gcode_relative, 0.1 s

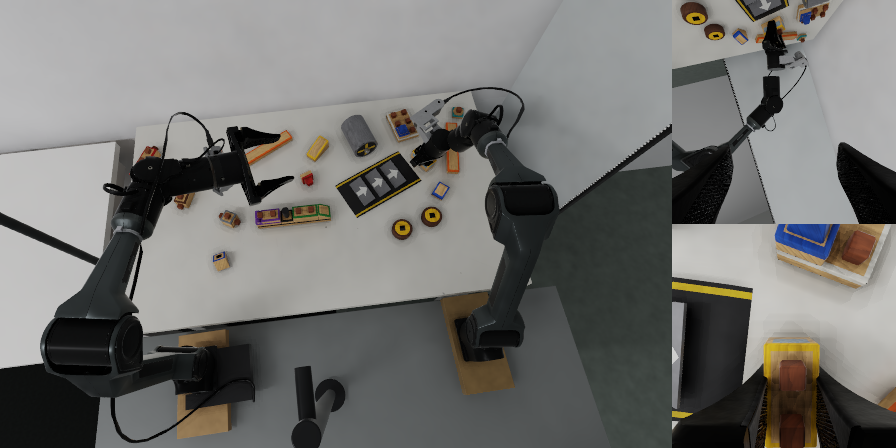R 475 -280 21, 21 15 -97, 55 -84 -1, 31. L 333 77 308, 31 -90 -32, 94 23 27, 81. Camera -46 -5 908, 37 -2 -93, -9 -100 -2

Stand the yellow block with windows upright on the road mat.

T1 G91 G1 X0.0 Y0.0 Z0.0 A0.1 B0.1 C-0.1 S0.0
T2 G91 G1 X0.0 Y0.0 Z0.0 A0.0 B0.0 C0.0 S80.8
